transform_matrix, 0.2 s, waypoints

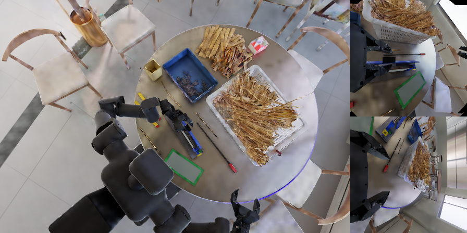R 383 -428 263, 76 34 -56, 40 -91 0, 108. L 364 74 205, 22 -59 -78, -94 9 -33, 41. Camera 182 -24 1450, 13 16 -98, 78 -62 0
right matrix: 0.511 0.404 0.758 0.383 0.223 -0.915 0.337 -0.428 0.830 -0.003 -0.558 0.263; gripper: 0.108
left matrix: -0.268 -0.939 0.216 0.364 -0.802 0.092 -0.591 0.074 0.535 -0.331 -0.777 0.205; gripper: 0.041

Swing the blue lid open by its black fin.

left matrix: -0.231 -0.959 0.164 0.374 -0.801 0.092 -0.591 0.072 0.552 -0.268 -0.789 0.208; gripper: 0.040
